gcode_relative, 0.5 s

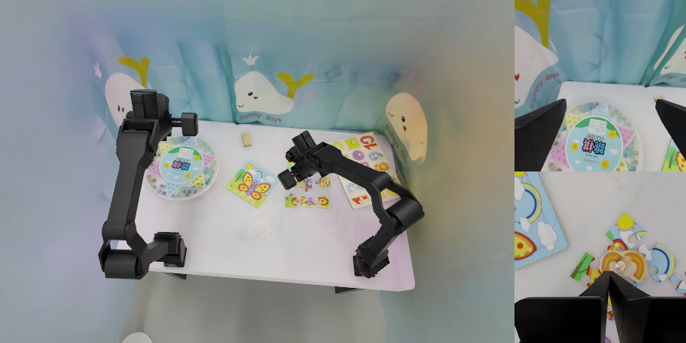R 310 -93 57, 27 20 -94, 58 -81 0, 0. L 351 316 299, 78 3 -62, 2 -100 -1, 86. Camera -149 42 953, 46 1 -89, 5 -100 1

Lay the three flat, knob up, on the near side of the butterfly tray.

T1 G91 G1 X4.3 Y-7.9 Z0.9 A-0.1 B-0.2 C-2.0 S0.0
